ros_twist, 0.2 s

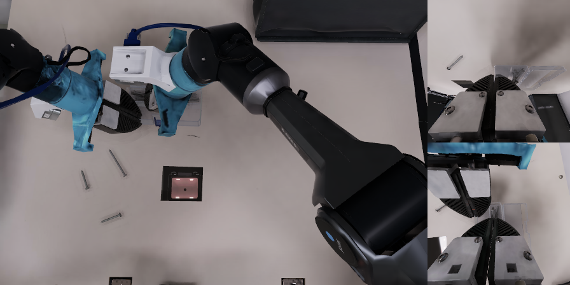R 387 87 45, 12 49 -86, 99 -8 9, 2. L 349 122 27, -3 -52 -85, 100 -4 -1, 2. Camera 119 -29 692, 27 1 -96, 0 -100 -1

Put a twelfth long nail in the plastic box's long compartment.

right_twist: {linear: {x: 0.002, y: 0.000, z: 0.002}, angular: {x: 0.00, y: -0.01, z: 0.02}}
right_gripper: {position: 0.017}
left_twist: {linear: {x: 0.000, y: 0.000, z: 0.000}, angular: {x: 0.00, y: 0.00, z: 0.00}}
left_gripper: {position: 0.000}
